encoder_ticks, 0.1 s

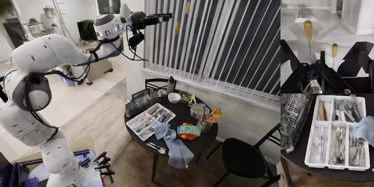R joints 12 -11 12 -93 -95 113 87, 606 53 1116, 70 -69 17, 70 71 -1, 62. Camera 212 -518 1229, 33 72 -61, 91 -41 0
2181,1925,2181,991,963,3333,3035,62

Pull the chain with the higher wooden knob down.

2185,1911,2184,970,962,3321,3049,62
